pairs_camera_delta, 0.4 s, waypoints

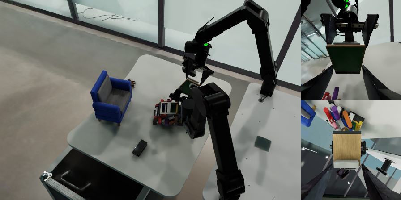R 200 -91 1221, -30 90 -32, 88 39 27, 74. L 168 -43 1249, 7 -69 72, 88 38 28, 70. Camera 1024, 0 -66 -75

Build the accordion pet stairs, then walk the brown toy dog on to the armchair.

R: position x=+9 y=-43 z=+0 rotation rx=+1.1 ry=-1.2 rz=+0.6 grip=-1 | L: position x=+2 y=-1 z=-1 rotation rx=+0.4 ry=+0.4 rz=+0.6 grip=-41
